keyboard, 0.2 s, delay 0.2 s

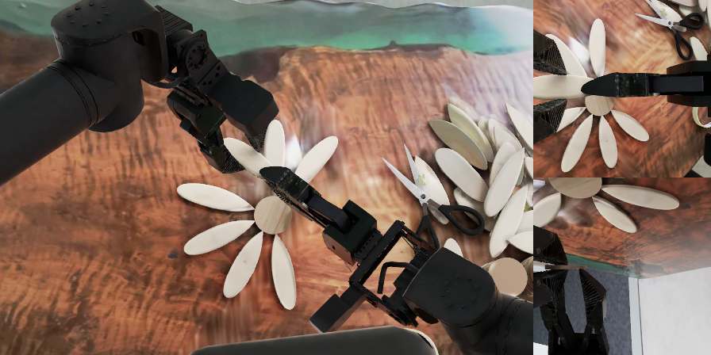R 3 1099 182, -76 24 61, -14 -97 20, 4. L -27 1098 207, 33 87 -36, -64 -7 -76, 30. Camera 1187, 0 99 16, 100 0 0

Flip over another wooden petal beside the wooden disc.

R> w1 k19 e6 j15 x4 L> d1 z31
